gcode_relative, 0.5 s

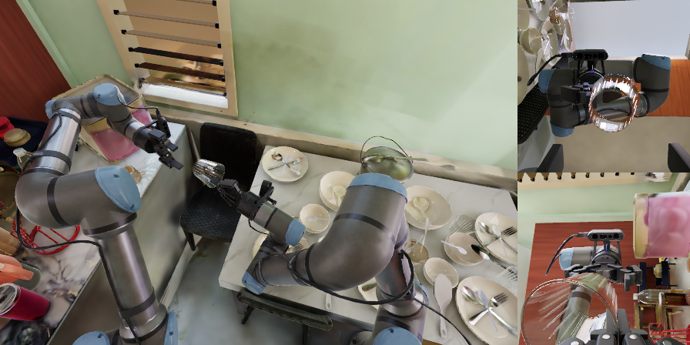R 458 104 292, 55 82 14, 8 11 -99, 4. L 524 223 331, -56 -83 -5, -2 -4 100, 88. Camera -42 -29 953, 63 -1 -78, -1 -100 1

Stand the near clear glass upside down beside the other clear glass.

T1 G91 G1 X-2.4 Y5.6 Z2.5 A1.3 B-0.7 C0.1 S0.1
T2 G91 G1 X-8.4 Y-11.8 Z0.1 A-1.0 B0.9 C-0.1 S87.6
